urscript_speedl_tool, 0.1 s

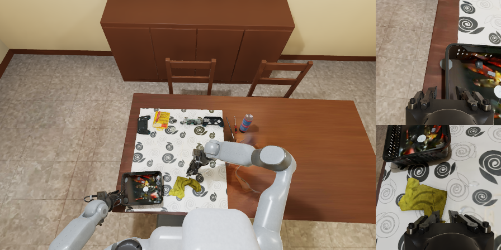R -1 1299 340, -45 87 -22, -2 24 97, 20. L -392 1302 242, 8 86 51, 99 -13 6, 40. Camera 1347, 0 89 47, 100 0 0

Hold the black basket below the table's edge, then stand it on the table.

speedl(in_tool([-0.003, 0.002, -0.025, 0.00, 0.00, 0.00]), a=5) # right
rq_move(196) # right
speedl(in_tool([0.003, 0.004, -0.035, 0.00, 0.00, 0.00]), a=5) # left
rq_move(142) # left
